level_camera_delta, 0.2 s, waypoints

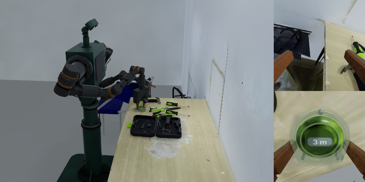R 29 819 1904, -3 100 3, -64 0 -77, 64. L 141 763 2203, 92 38 -8, 3 -28 -96, 72. Camera 848, 0 34 94, 100 0 0

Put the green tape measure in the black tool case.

R500500500500500500459 L500500500500500500500
